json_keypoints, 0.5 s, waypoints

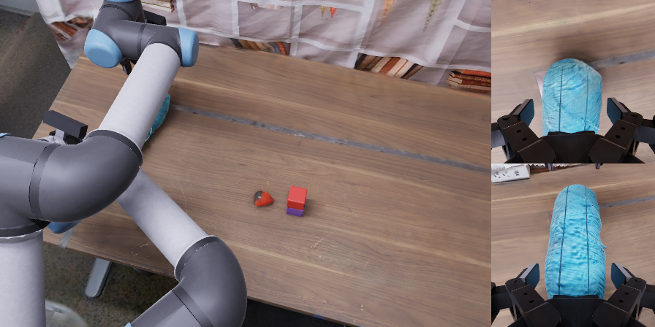R 537 478 134, 68 -14 -72, -20 -98 -1, 85. L 747 435 143, 0 0 -100, -17 -98 0, 85. Camera 25 -17 1132, 47 12 -87, 24 -97 0
{"right": {"points": [455.7, 494.8, 220.6, 547.8, 529.7, 134.4, 526.6, 427.2, 133.8]}, "left": {"points": [746.8, 434.5, 263.3, 738.0, 383.3, 143.1, 756.1, 486.5, 143.5]}}

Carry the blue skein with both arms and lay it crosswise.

{"right": {"points": [455.7, 494.6, 185.4, 547.8, 529.2, 98.9, 526.5, 426.4, 98.8]}, "left": {"points": [747.3, 432.4, 219.6, 736.5, 380.2, 100.0, 757.2, 483.1, 99.3]}}
